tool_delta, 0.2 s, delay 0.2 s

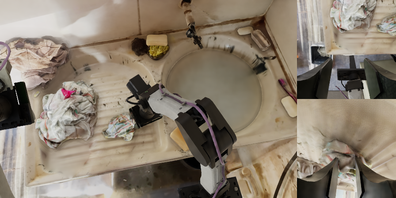R -51 947 313, -16 99 5, 44 12 -89, 28. L -332 630 221, -8 87 48, 98 -1 18, 57. Camera 946, 0 92 40, 100 0 0

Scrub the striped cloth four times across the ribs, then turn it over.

R492490461515518479490 L500500500500500500501
